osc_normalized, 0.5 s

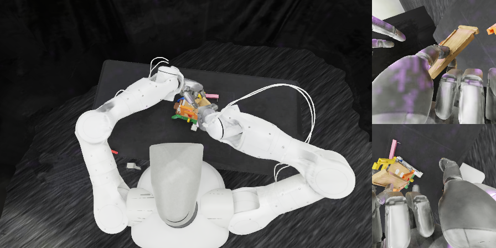R 336 -141 387, 38 -47 -80, -46 -84 29, 64, tips -54 -60 201, -52 -136 202, -24 -78 98, -3 -82 92, 18 -87 80. L 426 -80 323, -57 -34 -75, 80 -44 -41, 1, tips -38 88 189, -40 95 190, -25 75 101, -5 78 96, 15 80 86. Camera 42 -27 1288, 30 1 -96, 2 -100 -1

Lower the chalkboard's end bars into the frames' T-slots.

[0.000, 0.000, 0.000, 0.000, 0.000, 0.000, -0.40, 0.000, 0.000, 0.000, 0.000, 0.000, 0.000, 0.000, 0.000, 0.000, 0.000, 0.000, 0.000, 0.000, 0.000, 0.000, 0.133, 0.031, 0.016, 0.051, -0.334, -0.105, 1.00, 0.000, 0.000, 0.000, 0.000, 0.000, 0.000, 0.000, 0.000, 0.000, 0.000, 0.000, 0.000, 0.000, 0.000, 0.000]
